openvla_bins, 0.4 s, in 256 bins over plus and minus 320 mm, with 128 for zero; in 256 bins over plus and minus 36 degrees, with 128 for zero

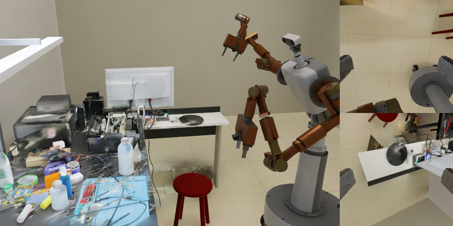R 432 -412 2259, -41 86 30, -91 -37 -18, 84. L 328 173 1415, -11 93 34, -7 -35 93, 84. Base. Camera 854, 0 -94 -34

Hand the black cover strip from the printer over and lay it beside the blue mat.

128 128 128 128 128 128 255 128 128 128 128 128 128 255 135 132 127
